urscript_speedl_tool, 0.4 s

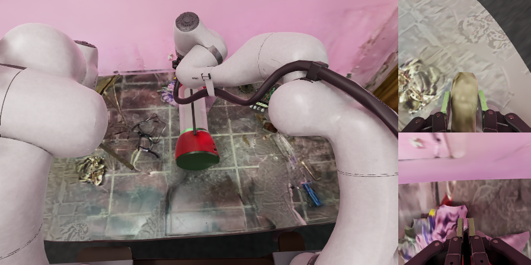R -29 777 756, -1 94 35, 100 -1 6, 10. L -436 787 439, -32 82 -47, -83 0 56, 41. Camera 855, 1 86 51, 100 -1 0

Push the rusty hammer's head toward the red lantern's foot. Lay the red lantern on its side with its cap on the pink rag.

speedl(in_tool([-0.001, 0.002, 0.001, 0.00, 0.00, 0.00]), a=5) # right
rq_move(255) # right
speedl(in_tool([0.000, 0.000, 0.000, 0.00, 0.00, 0.00]), a=5) # left
rq_move(253) # left
